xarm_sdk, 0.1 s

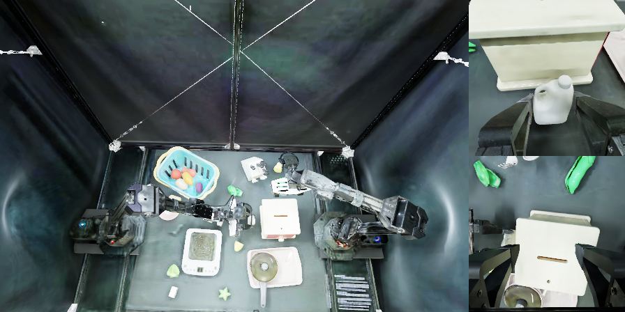R 128 -206 220, 11 14 -98, 13 -98 -13, 60. L 56 -91 51, -1 -89 -45, -100 0 3, 39. Camera -223 14 1261, 44 -2 -90, 1 -100 3
right.set_servo_cartesian([128.2, -206.0, 219.7, -172.5, -7.0, 6.6])
right.set_gripper_position(850)
left.set_servo_cartesian([55.8, -90.8, 51.2, 176.2, -63.3, -86.6])
left.set_gripper_position(552)

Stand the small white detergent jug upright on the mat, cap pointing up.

right.set_servo_cartesian([128.2, -206.2, 219.9, -172.5, -7.1, 6.6])
left.set_servo_cartesian([54.6, -86.8, 37.4, 176.3, -63.1, -87.1])
left.set_gripper_position(411)
